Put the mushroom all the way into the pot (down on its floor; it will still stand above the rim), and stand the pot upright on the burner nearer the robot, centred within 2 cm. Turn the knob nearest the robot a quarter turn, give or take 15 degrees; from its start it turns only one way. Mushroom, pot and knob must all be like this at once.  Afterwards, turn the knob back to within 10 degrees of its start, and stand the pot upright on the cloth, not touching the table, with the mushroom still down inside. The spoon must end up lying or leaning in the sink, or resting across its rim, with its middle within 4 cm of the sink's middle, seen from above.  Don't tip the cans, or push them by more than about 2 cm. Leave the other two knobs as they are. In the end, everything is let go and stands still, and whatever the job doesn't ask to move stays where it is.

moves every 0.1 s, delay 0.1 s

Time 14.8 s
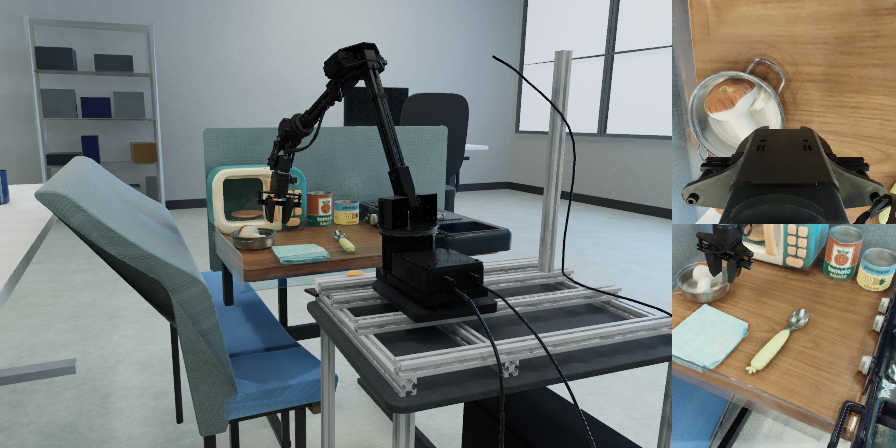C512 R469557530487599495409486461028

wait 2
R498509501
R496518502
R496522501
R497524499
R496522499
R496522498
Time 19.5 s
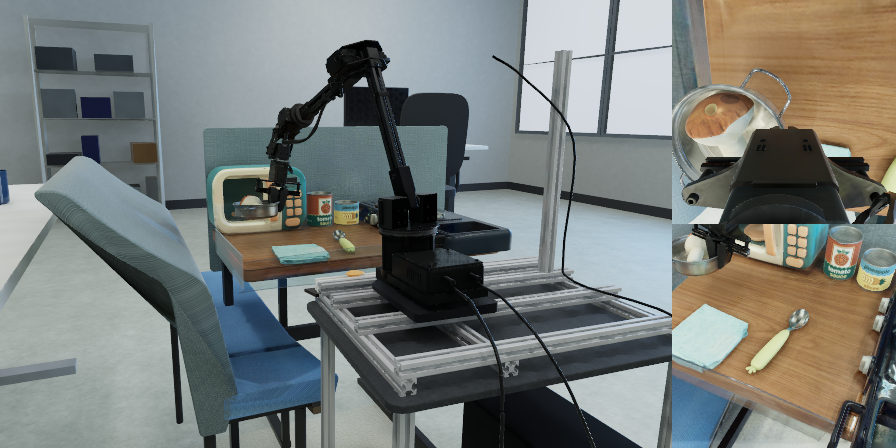C512 R470549530487599492409485462008

R564484520502503501493
R566491517
R566493516
R565493515
R566494515
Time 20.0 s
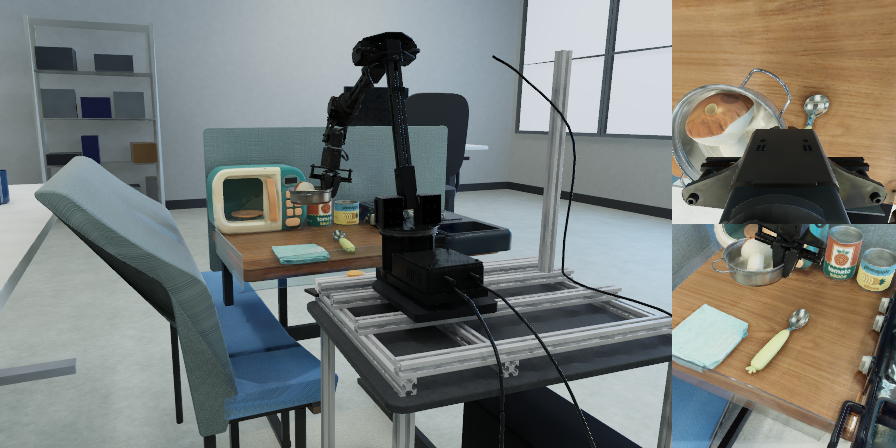C512 R500544539486599494409485462008

R566494515502503500493
R565494516
R565496515
R566496516
R567496516
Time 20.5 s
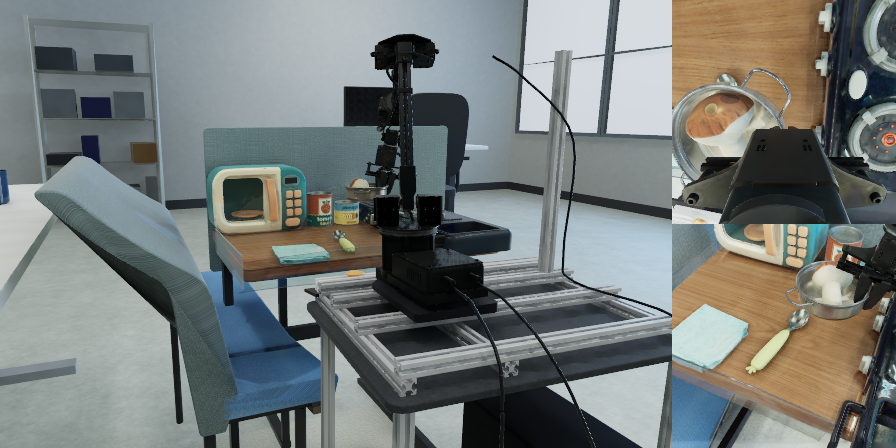C512 R530544546485599494409484462008

R567496515
R567496514
R556508511
R545518509
R525519504
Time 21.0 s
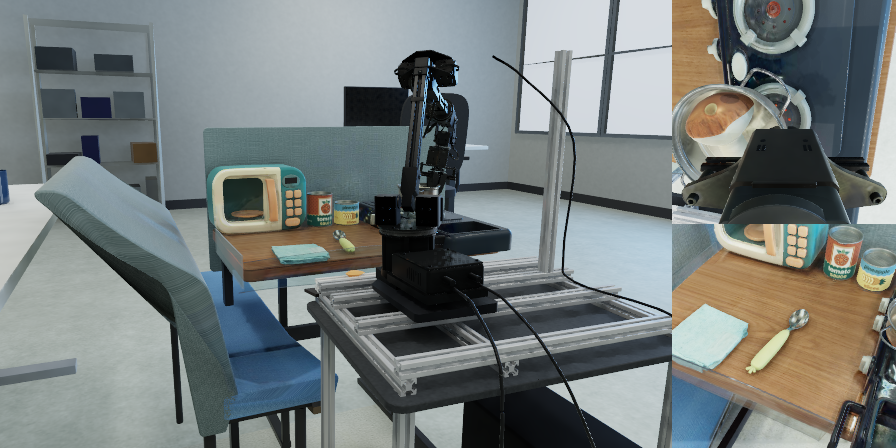C512 R559546553484599495408483464008

R510515501
R504510502
R502507502
R501503501
hold
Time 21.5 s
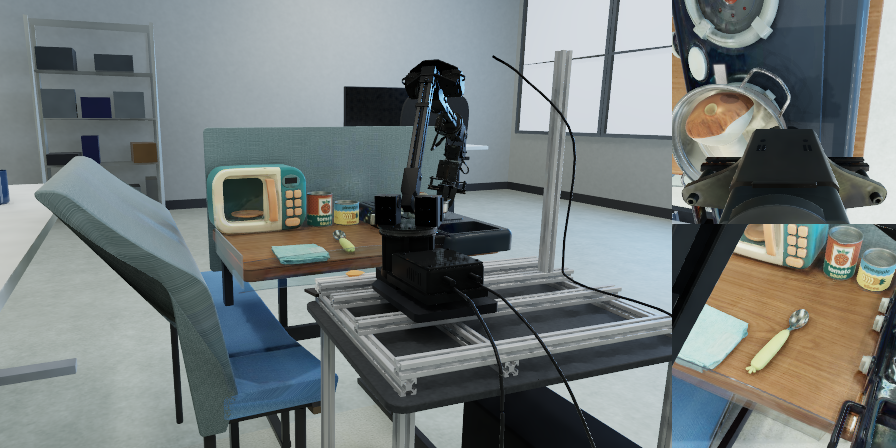C512 R564553554484599496408483465008

R501499500501499499521
R501499500501499499521
R501499500500499499515
R502498501
R501498501
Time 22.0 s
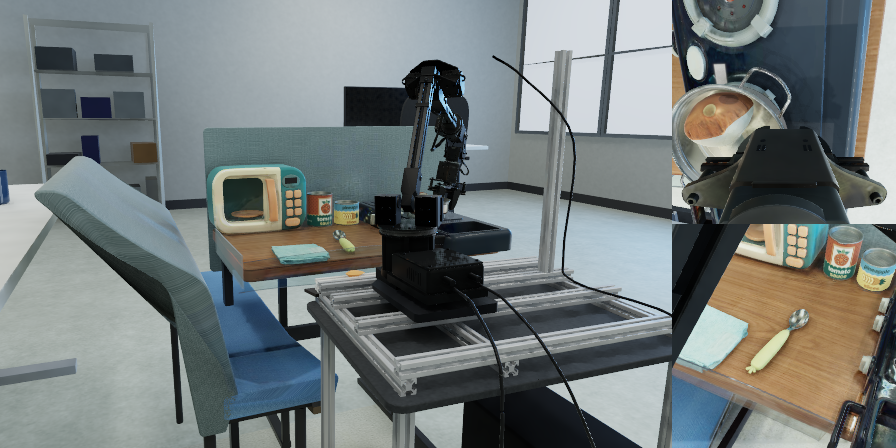C512 R564554554484599495408483465027

R501497501
R502496501
R502496501
R502496501
R502497501
R502496501
R502496501
R501497501
R501496501
R502497501
R502497500
R501497501
R501496501
R502496501
R502497501
R502497501
R501497501
R502497501
R502496501
R501496501
R501497501
R502497501
R502496501
R502497500
R501497501
R502496501
R501496501
R503486502
R505475504
R507465505501502498500
R508459505502505496500
